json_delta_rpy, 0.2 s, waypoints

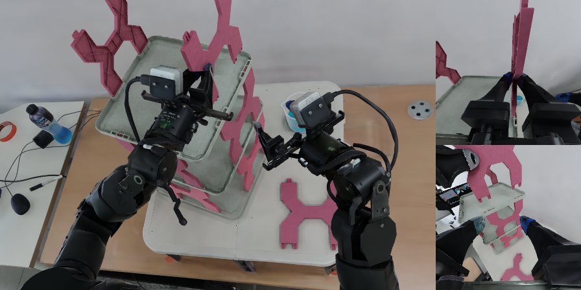R 361 -112 408, 69 71 -16, 69 -71 -16, 65. L 406 -4 495, 96 -27 -1, -27 -96 -1, 8. Camera -3 -203 993, 44 27 -86, 14 -96 -23

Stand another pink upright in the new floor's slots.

{"right": {"position": {"x": 1.9, "y": 0.1, "z": -1.1}, "rotation": {"roll": -0.9, "pitch": 0.1, "yaw": 0.5}, "grip": 0.71}, "left": {"position": {"x": -4.5, "y": -8.6, "z": -6.0}, "rotation": {"roll": -1.1, "pitch": 0.6, "yaw": -1.1}, "grip": 0.00}}
